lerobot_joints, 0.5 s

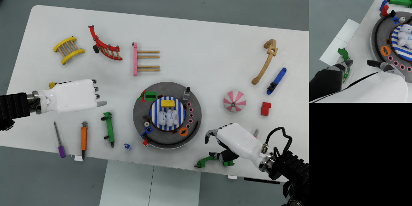R joints 16 -65 44 124 -93 12 -6, 272 -146 64, -23 63 -74, 90 42 8, 25, tips -26 133 201, -32 176 214, -39 127 163, -60 130 156, -82 134 150. L joints -73 67 8 -98 124 18 -25, 361 212 111, 3 -9 -100, 27 -96 10, 62, tips 27 103 189, 28 197 197, 37 127 148, 58 132 142, 80 136 135. Camera 184 -1 773, 29 4 -96, 9 -100 -1
{"right_j1.pos": 16.3, "right_j2.pos": -64.7, "right_j3.pos": 44.4, "right_j4.pos": 124.0, "right_j5.pos": -92.6, "right_j6.pos": 11.6, "right_j7.pos": -6.2, "right_grip.pos": 26, "right_thumb_x.pos": -25.7, "right_thumb_y.pos": 133.5, "right_thumb_z.pos": 201.4, "right_index_x.pos": -32.3, "right_index_y.pos": 176.3, "right_index_z.pos": 214.3, "right_middle_x.pos": -39.0, "right_middle_y.pos": 127.4, "right_middle_z.pos": 163.1, "right_ring_x.pos": -60.3, "right_ring_y.pos": 130.3, "right_ring_z.pos": 156.1, "right_little_x.pos": -81.6, "right_little_y.pos": 133.8, "right_little_z.pos": 150.3, "left_j1.pos": -73.3, "left_j2.pos": 67.1, "left_j3.pos": 8.2, "left_j4.pos": -97.6, "left_j5.pos": 123.8, "left_j6.pos": 17.7, "left_j7.pos": -25.5, "left_grip.pos": 68, "left_thumb_x.pos": 27.3, "left_thumb_y.pos": 103.2, "left_thumb_z.pos": 189.2, "left_index_x.pos": 27.7, "left_index_y.pos": 197.1, "left_index_z.pos": 197.4, "left_middle_x.pos": 36.9, "left_middle_y.pos": 127.0, "left_middle_z.pos": 148.2, "left_ring_x.pos": 58.4, "left_ring_y.pos": 132.0, "left_ring_z.pos": 141.5, "left_little_x.pos": 79.5, "left_little_y.pos": 136.0, "left_little_z.pos": 134.9}

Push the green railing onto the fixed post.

{"right_j1.pos": 7.3, "right_j2.pos": -68.9, "right_j3.pos": 51.5, "right_j4.pos": 127.3, "right_j5.pos": -90.0, "right_j6.pos": 13.6, "right_j7.pos": -8.8, "right_grip.pos": 24, "right_thumb_x.pos": -25.7, "right_thumb_y.pos": 133.4, "right_thumb_z.pos": 201.4, "right_index_x.pos": -32.3, "right_index_y.pos": 176.3, "right_index_z.pos": 214.3, "right_middle_x.pos": -38.9, "right_middle_y.pos": 127.4, "right_middle_z.pos": 163.0, "right_ring_x.pos": -60.3, "right_ring_y.pos": 130.3, "right_ring_z.pos": 156.1, "right_little_x.pos": -81.6, "right_little_y.pos": 133.8, "right_little_z.pos": 150.3, "left_j1.pos": -73.3, "left_j2.pos": 67.1, "left_j3.pos": 8.2, "left_j4.pos": -97.6, "left_j5.pos": 123.8, "left_j6.pos": 17.7, "left_j7.pos": -25.5, "left_grip.pos": 72, "left_thumb_x.pos": 27.4, "left_thumb_y.pos": 103.4, "left_thumb_z.pos": 189.2, "left_index_x.pos": 27.8, "left_index_y.pos": 196.6, "left_index_z.pos": 197.5, "left_middle_x.pos": 36.9, "left_middle_y.pos": 127.0, "left_middle_z.pos": 148.1, "left_ring_x.pos": 58.4, "left_ring_y.pos": 132.0, "left_ring_z.pos": 141.5, "left_little_x.pos": 79.5, "left_little_y.pos": 136.0, "left_little_z.pos": 134.9}
